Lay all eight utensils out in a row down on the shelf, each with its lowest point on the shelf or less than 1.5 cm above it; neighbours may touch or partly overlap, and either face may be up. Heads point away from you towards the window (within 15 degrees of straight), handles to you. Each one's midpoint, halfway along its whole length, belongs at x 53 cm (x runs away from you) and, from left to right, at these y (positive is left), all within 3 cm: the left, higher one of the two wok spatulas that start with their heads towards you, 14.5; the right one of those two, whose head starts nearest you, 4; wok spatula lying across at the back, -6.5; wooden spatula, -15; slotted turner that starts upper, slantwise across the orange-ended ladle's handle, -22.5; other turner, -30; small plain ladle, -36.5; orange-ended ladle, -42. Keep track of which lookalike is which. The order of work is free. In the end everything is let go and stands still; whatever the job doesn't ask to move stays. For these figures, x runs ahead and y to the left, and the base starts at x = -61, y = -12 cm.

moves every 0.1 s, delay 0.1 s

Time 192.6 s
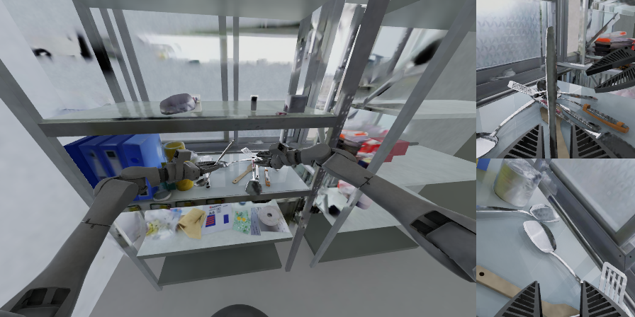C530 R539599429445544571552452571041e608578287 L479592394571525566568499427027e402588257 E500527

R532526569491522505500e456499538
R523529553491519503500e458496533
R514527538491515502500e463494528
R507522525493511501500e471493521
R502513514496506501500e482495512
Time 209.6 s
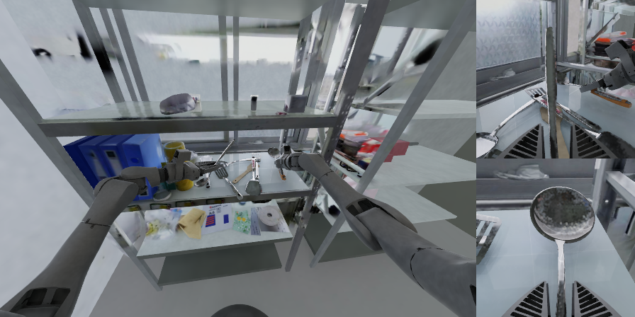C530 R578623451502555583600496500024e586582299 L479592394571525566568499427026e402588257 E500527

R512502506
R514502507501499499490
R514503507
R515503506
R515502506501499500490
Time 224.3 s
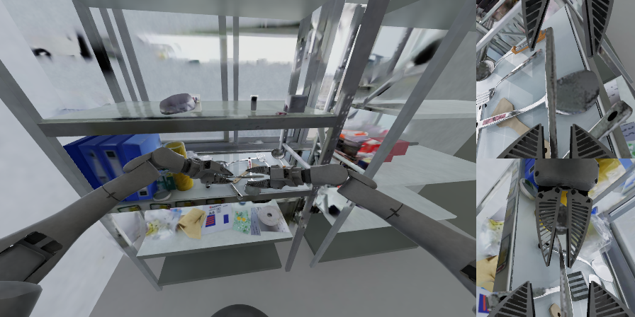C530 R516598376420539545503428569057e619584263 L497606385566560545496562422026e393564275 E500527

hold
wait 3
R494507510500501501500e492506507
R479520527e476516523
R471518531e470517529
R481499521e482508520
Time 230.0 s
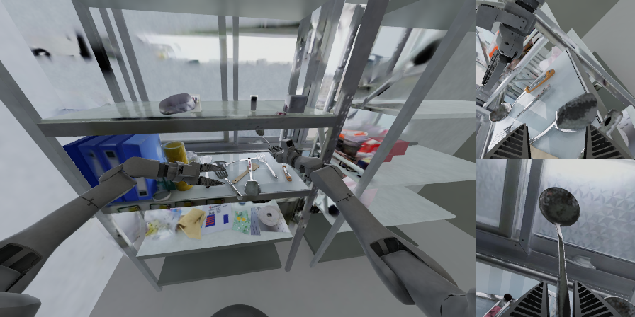C530 R567598442484528595597488520025e588596280 L489598378585539536496572431057e390564268 E500527

R526554495482516511490e476502509
R514543492486511508490e482501507
R505526493492505505490e489500504
R501510497497502503490e495500502
R498503499
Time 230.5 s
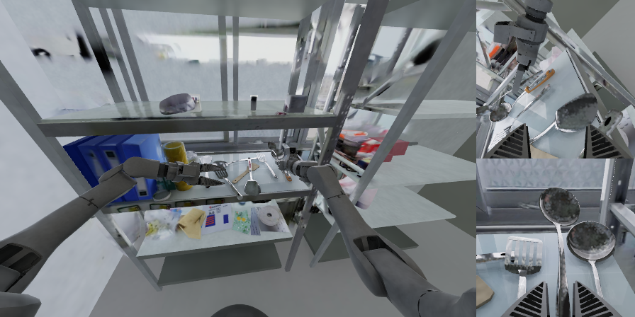C530 R573612440494542591600500507025e581597283 L489598378585539536496572431057e390564268 E500527

R498503499
R498502499
R498502499
R498502499
hold
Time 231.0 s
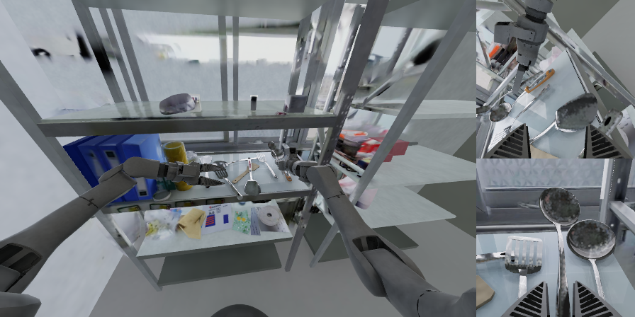C530 R573613440494542591600500507025e581597283 L488598378585539536496572431057e390564268 E500527

hold
hold
R500506501497500499490
R500512502495500499490
R498513503495499500490
R497512503495499500490
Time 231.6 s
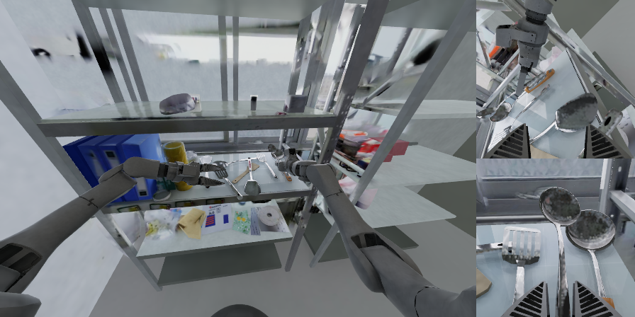C530 R574618440494547588600500506025e580595285 L488598378585539536496572431057e390564268 E500527

R497508503496499499490
R496508503497499499490
R497510503496500500490
R497513503495500500490
R497512504495499499490
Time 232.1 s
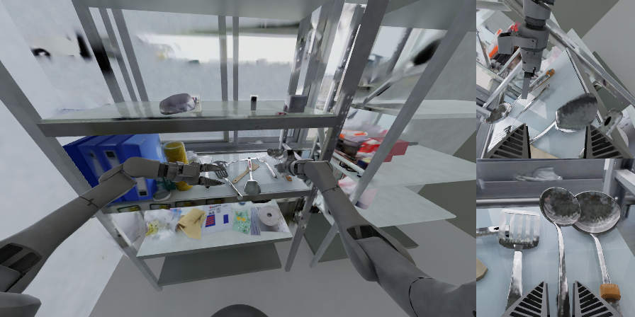C530 R573625441494555583600500506025e579593289 L488598378585539536496572431057e390564268 E500527

R497508503496499499490
R498505502
R498507501
R499505501501500500516
R499502501501500500516
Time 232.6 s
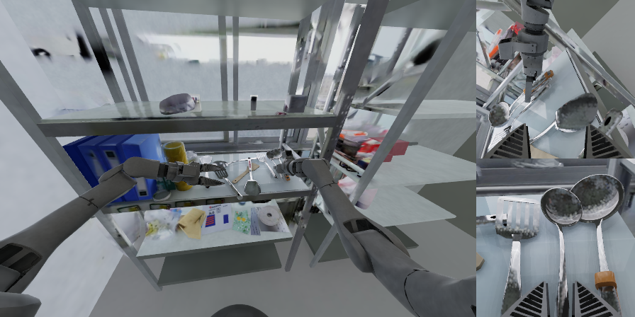C530 R573627441494557582600500507024e579591291 L488598378585539536496572431057e390564268 E500527

R499502500500499500516
hold
hold
hold
hold
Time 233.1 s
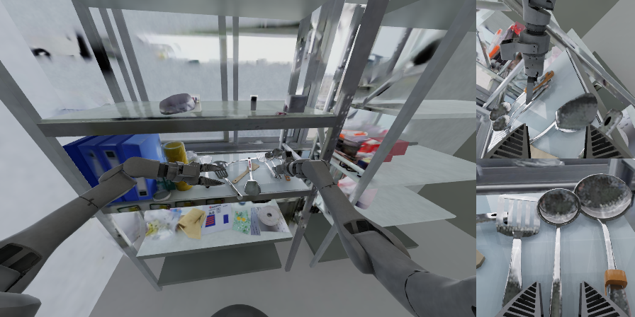C530 R573628441494557582600501507039e578591291 L488598378585539536496572431057e390564268 E500527

R494476495500500499507
R489453489500500499506
R490463493
R495487498
hold
hold
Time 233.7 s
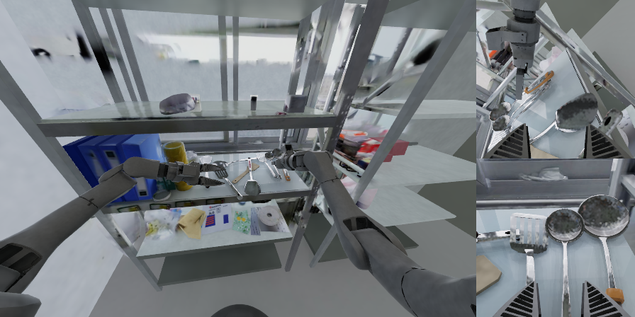C530 R570617438494557582600499507044e577590293 L488598378585539536496572431057e390564268 E500527

hold
hold
R494500499e497502498
R478503496501501500500e489507494
R457506490502501501500e479512488
R438509483502501502500e471517482
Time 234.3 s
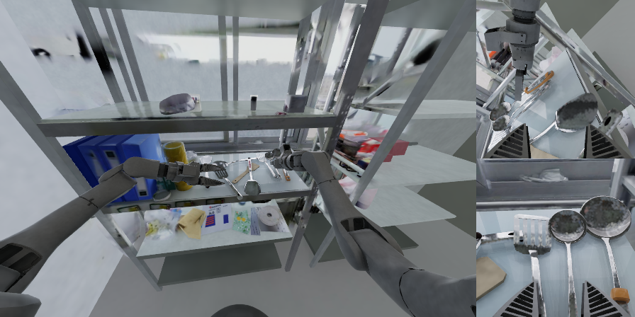C530 R563617437496556583600499505044e573592290 L488598378585539536496572431057e390564268 E500527

R431508477502502502500e467517479
R430504472502503503500e465515478
R438500470501503505500e468513478
R451499474500503505500e474509481
R469499482500502503500e483505487
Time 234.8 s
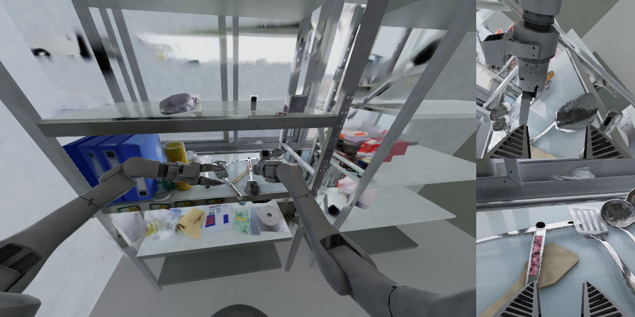C530 R533617424498554584600504500044e559598282 L488598378585539536496572431057e390564268 E500527

R485500492e493503493
R496501497
R498502499
R498502499
R498502499
R499502499
hold
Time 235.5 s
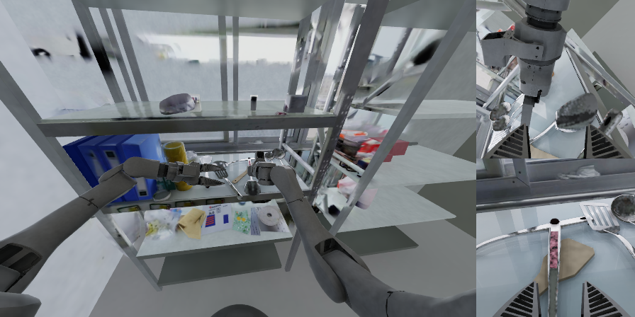C530 R530617423498553585600505499044e557599280 L488598378585539536496572431057e390564268 E500527

hold
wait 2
R498506502
R496511504
R496514505
R497513505
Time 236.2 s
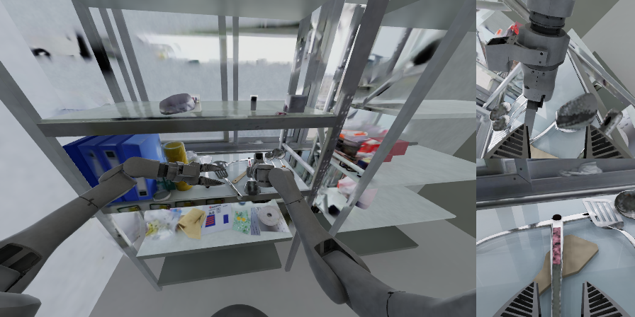C530 R528622424497554584600506500044e556599279 L488598378585539536496572431057e390564268 E500527

R497513505501501500500
R498512505e493501496
R498513504e493500497
R498513503
R501510504
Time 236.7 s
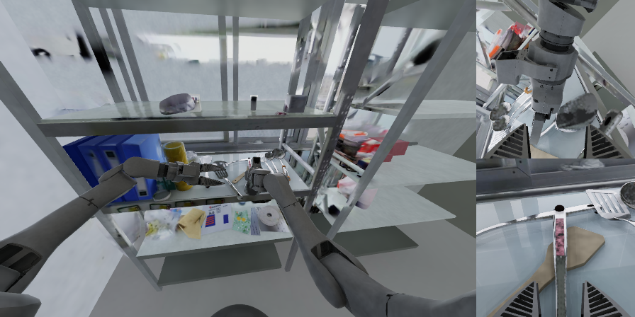C530 R527628426498553585600506499044e555600278 L488598378585539536496572431057e390564268 E500527

R500506502500500500460
R501501501500500500460
R501499501500500500473
R501500501500500500473
R500500501500500500473
R503478498
R506458496
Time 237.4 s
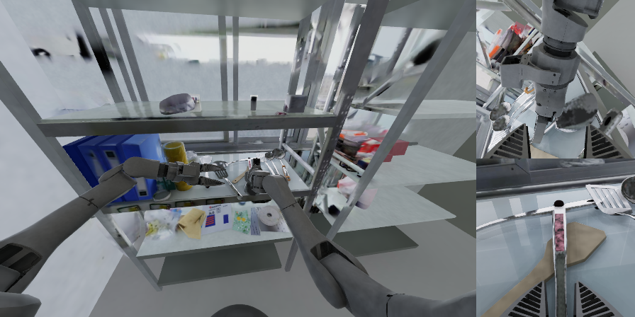C530 R528628425498554584600506499028e555600279 L488598378585539536496572431057e390564268 E500527

R505464499
R500484501
R500497501
R501497501
R501497501
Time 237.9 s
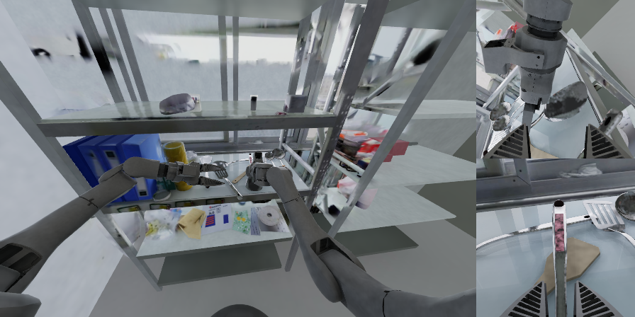C530 R529619425498553585600506499028e554598280 L488598378585539536496572431057e390564268 E500527

R501498501
hold
hold
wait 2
R501498502e502500501
R502490507504498499490e507501502
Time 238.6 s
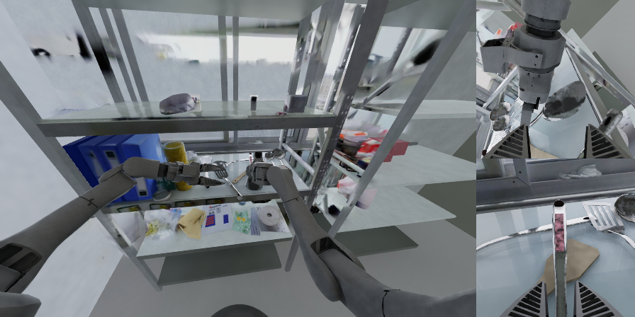C530 R528618425498553585600506499028e556598281 L488598378585539536496572431057e390564268 E500527

R503479514508496498490e516502502
R502467520512494497490e524502503
R501457523516492496490e531501504
R499448523519490494490e537499504
R493444519520486492490e542497504
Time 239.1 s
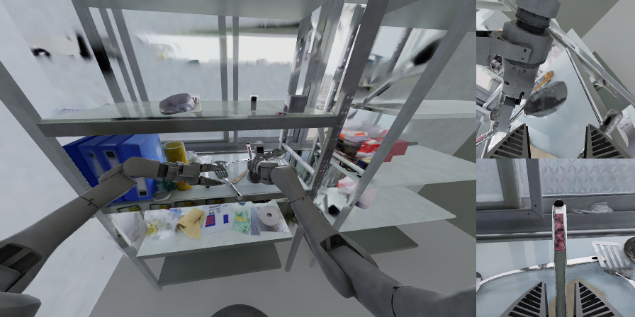C530 R527602434489534593599500512028e567598282 L488598378585539536496572431057e390564268 E500527

R487442512521483490490e547494504
R480445501521480487490e551491502
R474454488520477484490e553487500
R470466476518474482490e553483498
R469483464515473480490e552480496
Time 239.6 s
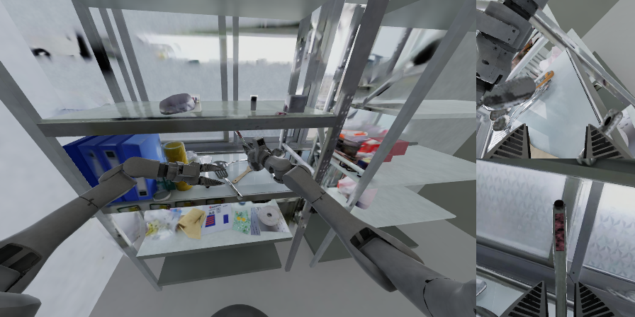C530 R514578431456509590585470544028e589593283 L488598378585539536496572431057e390564268 E500527

R472500454512473478490e551477493
R478517446510473476490e548475491
R487530442507474476490e544474489
R496541440504476476490e539474488
R506544442502478477490e534475487
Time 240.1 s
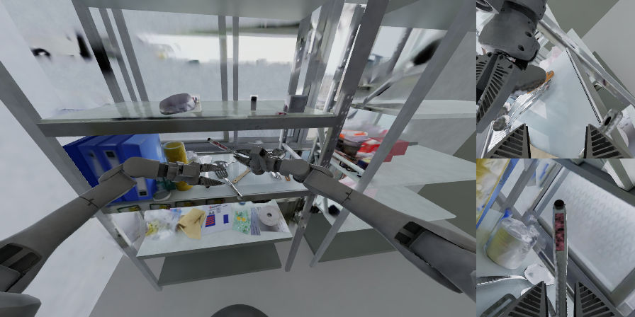C530 R503591401424525560533436569028e612582278 L488598378585539536496572431057e390564268 E500527

R513544447501481480490e528477488
R516539456500485484490e522481489
R515530466499489488490e516486491
R510518479500494492490e510491494
R504509491500498496490e504496497
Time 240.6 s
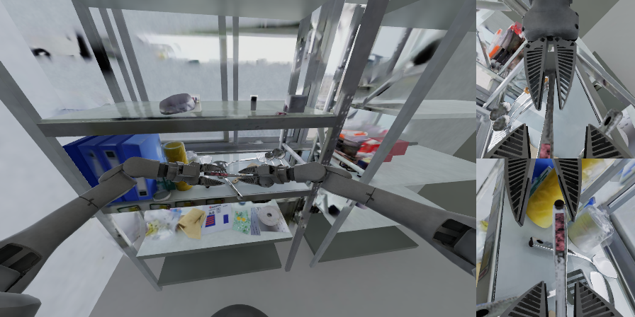C530 R508605385420542544505432573028e621575275 L489598378585539536496572431057e390564268 E500527

R501504496
R501503498
R501503498
R501503499
R501503499
R501502499
R501502499
hold
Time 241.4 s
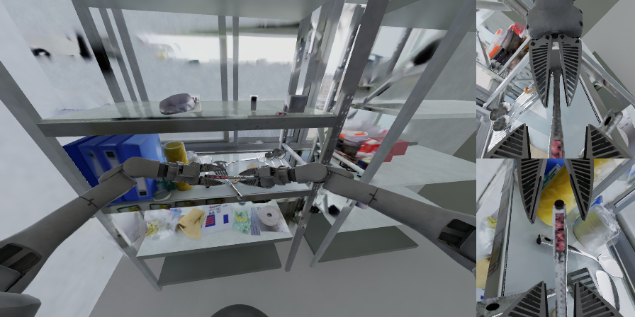C530 R508605384421542544504432573028e622574274 L489598378585539536496572431057e391565269 E500527

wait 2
L508508508e506506508
L526522521e517515523
L534522524e520516527
L521505515e512508516
L506496507
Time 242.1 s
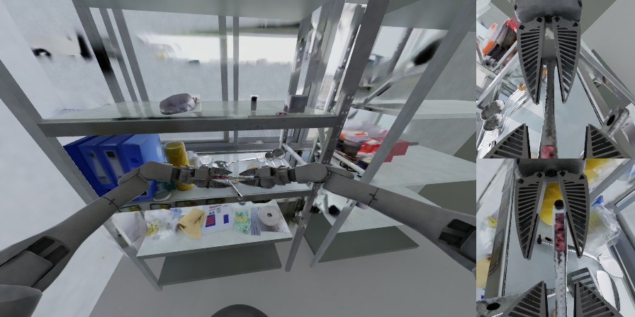C530 R508605384421542544504432573028e622574274 L498606384585539535495572431057e395568275 E500527

L500498502
hold
hold
L500499501500499500460
L500499501500500500460
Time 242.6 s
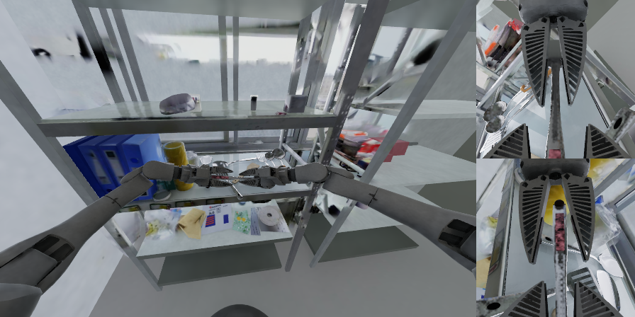C530 R508605384421542544504432573028e622574274 L498605384585539536496572431033e396569276 E500527

L499501501499500500461
L499501501499500500474
L499501501499499500474
L499501501500499500474
hold
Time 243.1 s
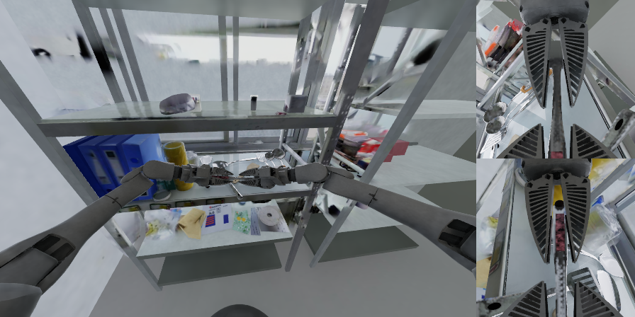C530 R508605384421543544504432573028e622574274 L498606384585539535496572431026e396569276 E500527

hold
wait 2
R500499501500500500515
R500499501500500500515
R500499501500500500514
L501498499
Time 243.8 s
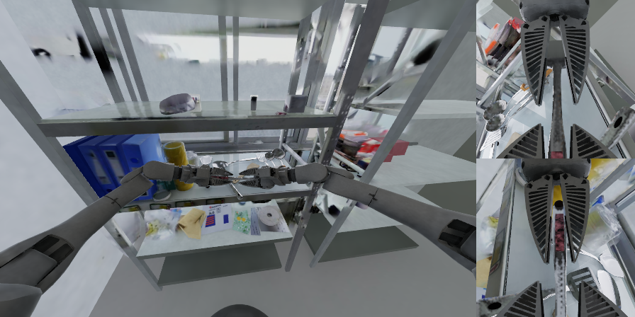C530 R508606384421543544504432573040e622574274 L497606384585539536496572431026e396569275 E500527

L501498499
hold
hold
R504490490500500500515
R509480481501500500515
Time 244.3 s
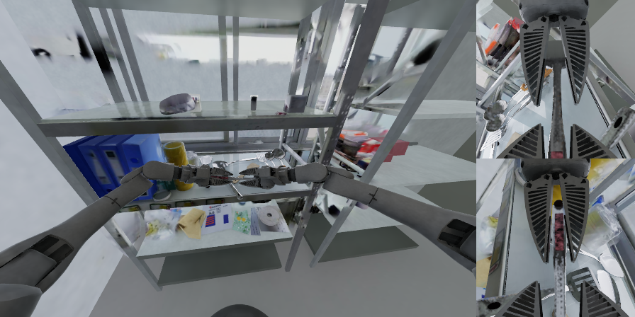C530 R508604382420542543504432574047e623572273 L497606384585539536496572431026e396569275 E500527

R513477477501500500509
R514480475
R510489485
R505499495
R502502500
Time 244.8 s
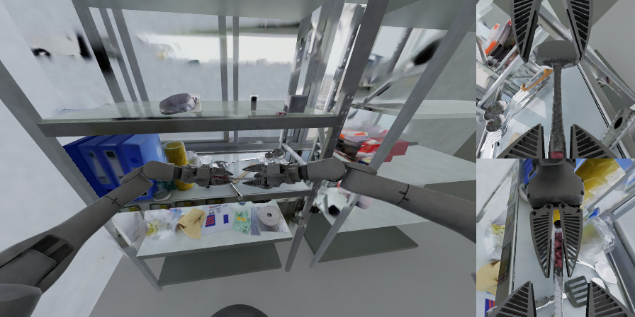C530 R513595374420542544504432573055e630565267 L498606384585539536496572431026e396569275 E500527

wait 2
L502498501499500499490e501501501
L509491504499497495490e502504499
L517482508499494491490e503508496
L523475510497491486490e504513493
L525471512496489483490e506517491
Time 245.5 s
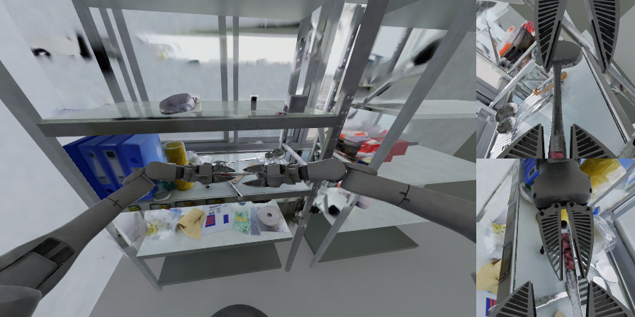C530 R513596374420542544504432573055e630565267 L503598388586529542511570430026e397572273 E500527

L523470514494486481490e508520488
L518471514492483479490e509523484
L510476514491481479490e509524481
L502485511489480480490e510525478
L493494508487479481490e511525476
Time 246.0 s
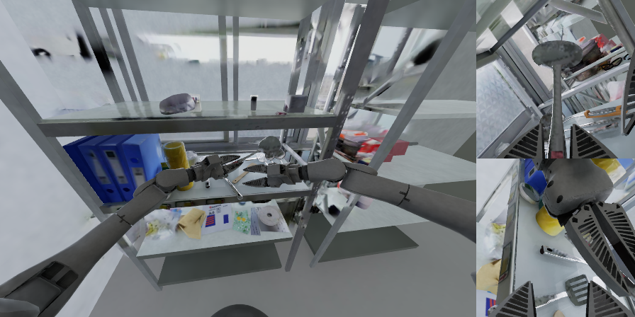C530 R513595374420542544504432573055e630565267 L509583397575506566555550433026e401582266 E500527

L485504502485478484490e512524473
L478515496484478487490e512522471
L474523488484479490490e512521470
L472529480485480493490e512518469
L471531474486481496490e512516469
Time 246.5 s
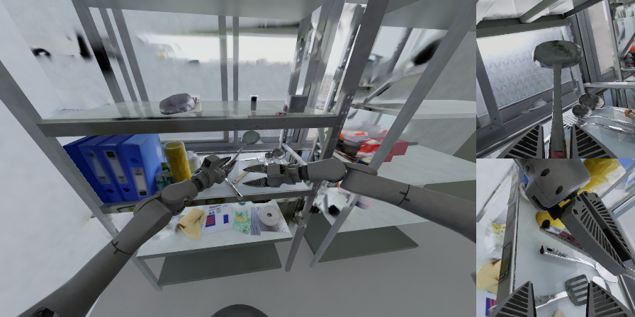C530 R513595374420542544504432573055e630565267 L496589395545512588586520453026e406592253 E500527

L471531470486484498490e511513471
L472528468488486500490e510511473
L475524469490488501490e509509476
L480520472492491502490e508506480
L484513478494494502490e506504485
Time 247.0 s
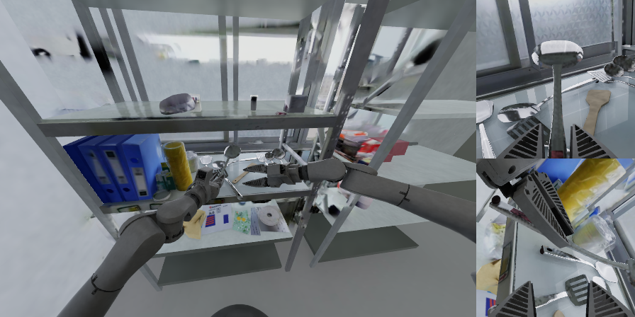C530 R513595374420542544504432573055e630565267 L481601381522530593595513473026e410597241 E500527

L491508486496496501490e504503491
L497503495e502501497
hold
L502500500
L502500500
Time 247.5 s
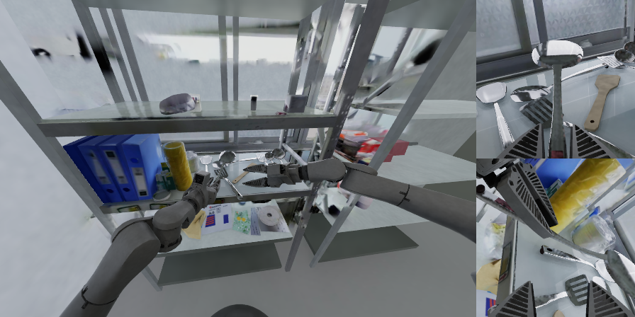C530 R513595374420542544504432573055e630565267 L479603377519533592596513476026e411598238 E500527

L502500500
hold
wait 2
R501500504e499501501
R506501515499502499500e496505506
R512503528499504499500e490511512
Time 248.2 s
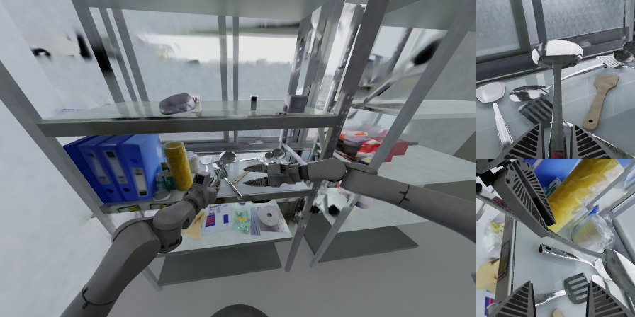C530 R515596378421543545505432573055e628567269 L479603377519534592596513476026e411598238 E500527

R520504543498506498500e485515519
R524507551496507498500e479518525
R525507556494508500500e473519530
R523510555492508501500e468519533
R519515551490508502500e464517535
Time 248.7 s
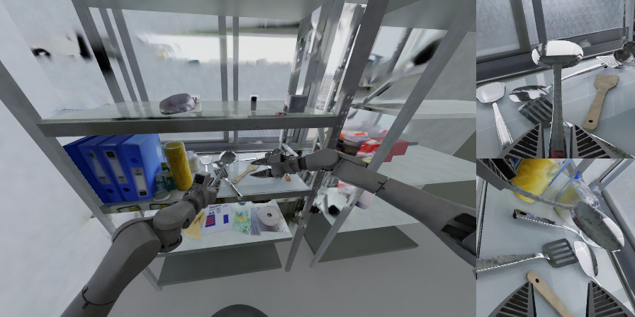C530 R527601400428548549513439578055e618573279 L479603377519533592596513476026e411598238 E500527

R513518543487507503500e461514536
R505521532485505504500e459510535
R496522522484504505500e458506532
R488523513483502506500e459503529
R483521505484501506500e463500525
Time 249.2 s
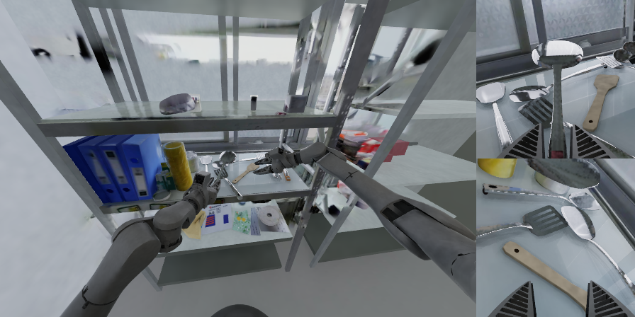C530 R530613415428556542523462590055e601578293 L479603377519533592596513476026e411598238 E500527

R481516500487500505500e468499519
R482512496490499503500e476498514
R487507496493499502500e485498509
R494502499497500501500e493498505
hold
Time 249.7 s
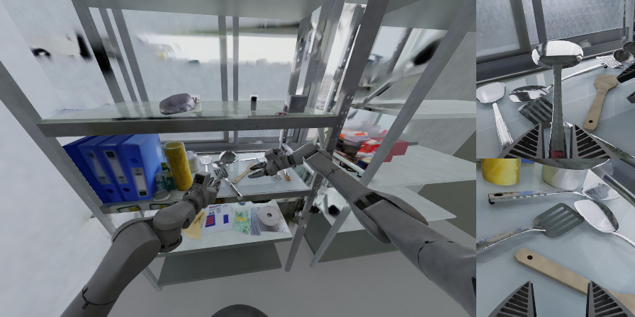C530 R524618414425557533525478594055e590578300 L479603377519533592596513476026e411598238 E500527

hold
hold
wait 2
B506501502
B511500505
B516498508
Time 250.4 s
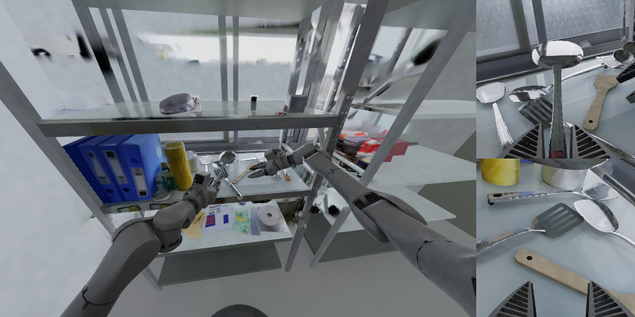C530 R523619415425558533525478594055e589578302 L479603378519533592596513476026e412598239 E500527

B519497509
B521495510
B521494510
B522494510
B522493510
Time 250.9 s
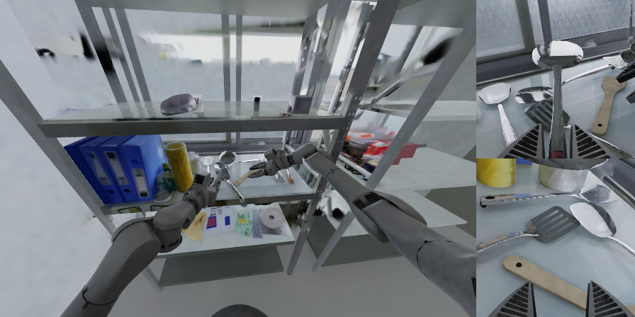C530 R516621413425558533524478594055e582581300 L471606376518533592596513476026e404601237 E500527

B522493510
B522493510
B522493510
B522493510
B522493510
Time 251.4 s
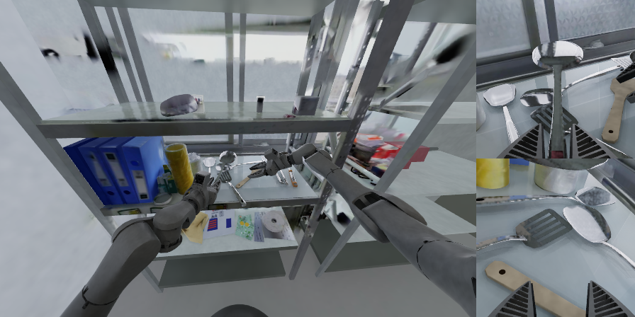C530 R517623418425558533524478594055e583583304 L473608381518533592596513476026e405602242 E500527

B521493510
B521493510
B521493510
B521493510
B522493510
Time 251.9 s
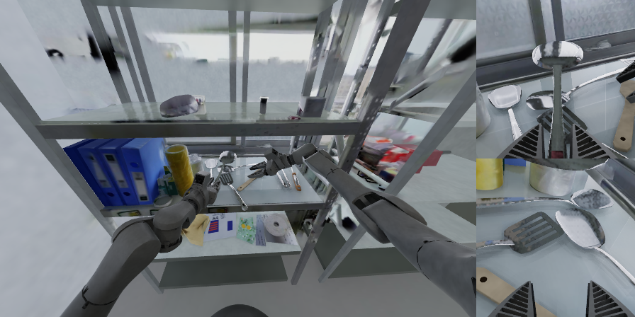C530 R522618414425558532524478595055e589577301 L477602377518533593596513477026e411597238 E500527

B522493510
B522493510
B522493510
B522492510
B522492510
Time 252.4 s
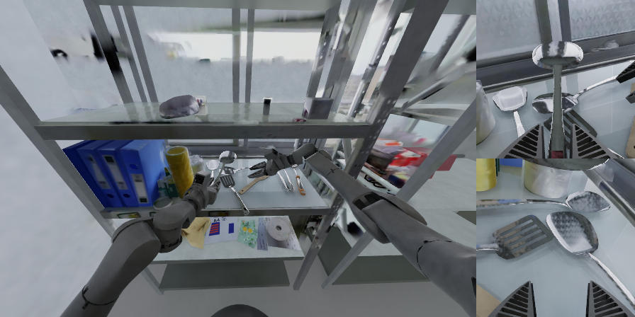C531 R519629416425558532523478595055e586589303 L475614379517533593596513477026e409608239 E500527

B522492510
B522493510
B521493510
B521493510
B521493510
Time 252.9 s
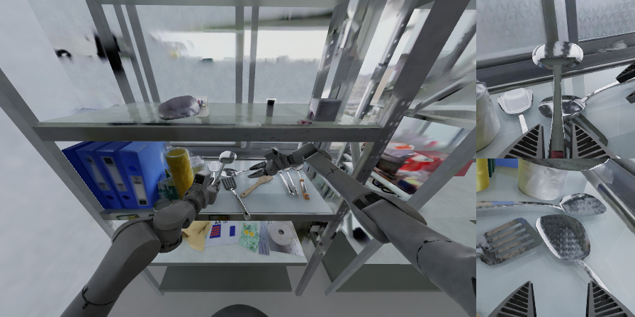C531 R519622418425558533524478595055e586581305 L475606381518533593596513477026e408601242 E500527

B521493510
B522493510
B522493510
B522493510
B522492510
